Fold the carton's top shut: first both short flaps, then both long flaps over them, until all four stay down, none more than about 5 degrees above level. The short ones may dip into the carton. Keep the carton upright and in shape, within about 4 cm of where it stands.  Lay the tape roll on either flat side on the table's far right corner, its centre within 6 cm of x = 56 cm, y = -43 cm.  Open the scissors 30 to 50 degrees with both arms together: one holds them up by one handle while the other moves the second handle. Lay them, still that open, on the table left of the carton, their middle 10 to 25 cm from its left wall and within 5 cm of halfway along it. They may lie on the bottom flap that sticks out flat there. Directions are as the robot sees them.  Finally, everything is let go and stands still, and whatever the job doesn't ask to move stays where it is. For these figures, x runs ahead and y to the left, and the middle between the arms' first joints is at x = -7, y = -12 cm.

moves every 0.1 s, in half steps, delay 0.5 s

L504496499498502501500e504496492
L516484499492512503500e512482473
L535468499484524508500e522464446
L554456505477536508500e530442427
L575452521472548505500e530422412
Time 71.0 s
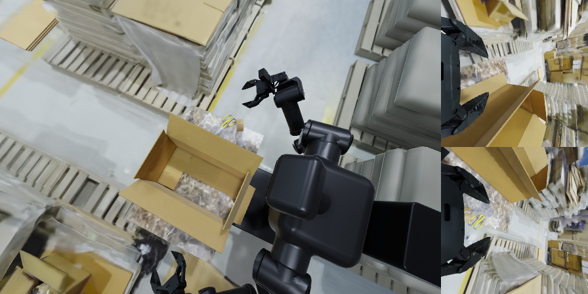C575 R517722385420560498499503600095e603711317 L433721183441557557569499573095e549706159

L591450545472560505500e523402406
L614458569473570501500e514388409
L638470585473578494500e497378417
L658478593477584489500e480376429
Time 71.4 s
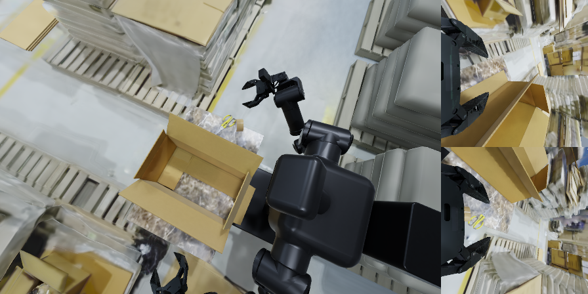C575 R517722385420560498499503600095e603711317 L438716184446559560577506563095e551700152

L672484590484584484500e465382444
L676488578489580480500e454394458
L672488560494572477500e449412473
L651486542499562477500e450432483
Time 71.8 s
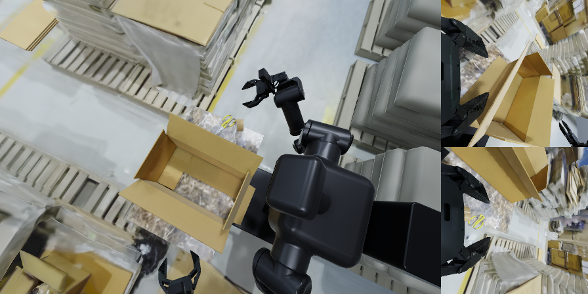C575 R517722385420560498499503600095e603711317 L458706197474569568597516520095e554681134

L616486525500546481500e457452491
L569492511500528487500e473474496
L528498503499512496500e487490500
L509500501
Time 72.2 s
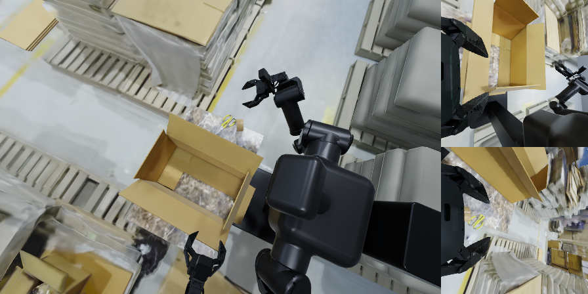C575 R517722385420560498499503600095e603711317 L493701215522575563592505462095e547660123

hold
hold
hold
R491500497e496500501
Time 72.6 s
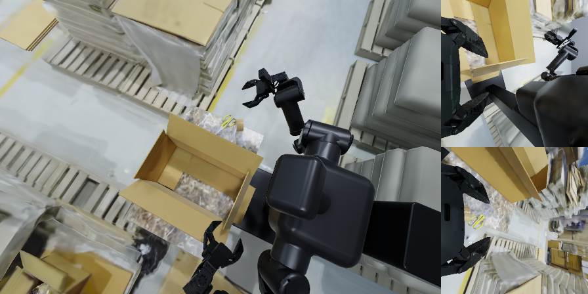C575 R517722385420560498499503600095e603711317 L513698220547571553578496437095e540651122

R465498491499494504500e485502507
R427494478497488509500e466504513
R394488466496484512500e450504521
R363478449497478516500e435502526
R339470434497474518500e424498530
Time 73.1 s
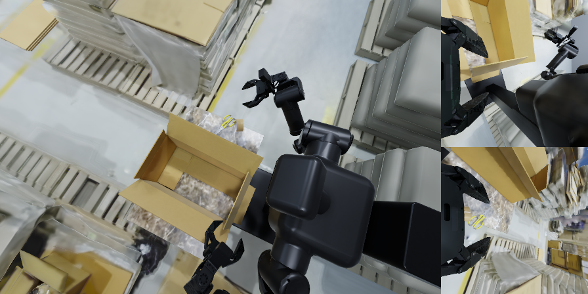C575 R517722385420560498499503600095e602711318 L514698220547571553577495437095e540650121

R325460417497470518500e412494534
R318448403499468517500e403486537
R317440388503466516500e399478538
R323436376507464515500e396468537
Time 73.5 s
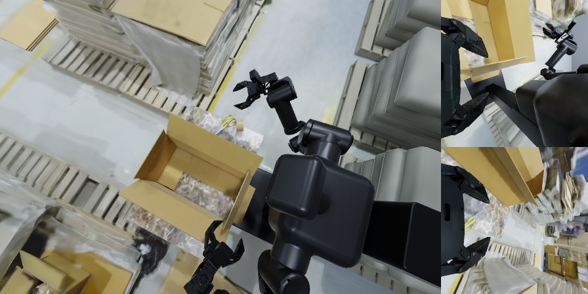C575 R501721380417554489490505599095e595711320 L514698220547571553577495437095e540650121

R337436371510466511500e398460536
R353440370513468508500e402452535
R371446374519470506500e407446531
R388454386522474503500e413440529
